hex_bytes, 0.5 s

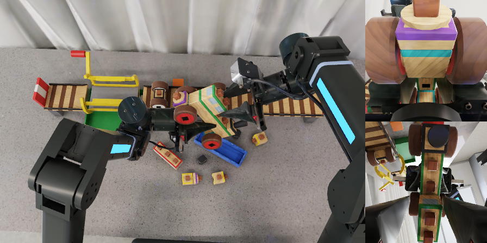R 89 569 238, -85 52 -12, -1 -23 -97, 47. L 64 615 219, 100 -4 -3, -4 -28 -96, 31. Camera 845, -1 94 33, 100 1 0

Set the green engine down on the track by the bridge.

8037FF8007FF8058017288037FB7FA7F2810814FFF
